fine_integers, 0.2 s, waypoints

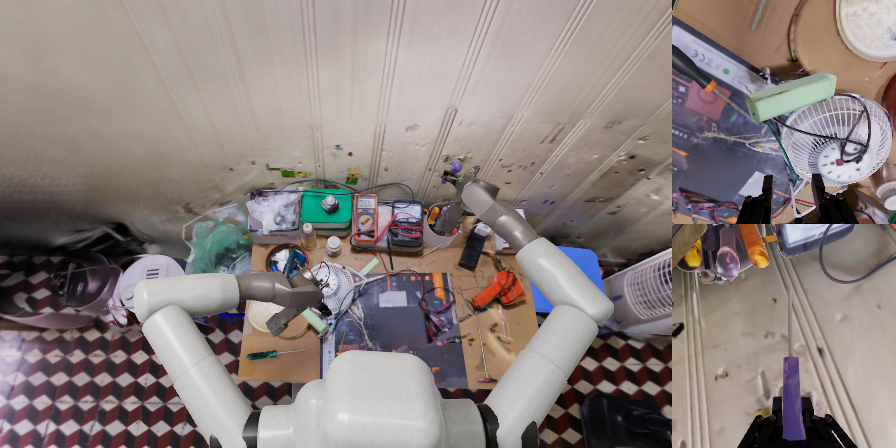R 678 -311 328, 70 -3 -72, 30 92 25, 18. L 325 89 173, 7 -17 -98, 83 56 -3, 36. Camera 34 53 1361, 43 -1 -90, -3 -100 -1
67816,-31084,32752,4877,23228,1575,1783,32501,8886,17286,14076,26434,-1699,3596

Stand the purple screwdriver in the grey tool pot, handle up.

69474,-34360,30464,4630,23801,-227,0,32489,8896,17275,14082,26426,-1710,3638
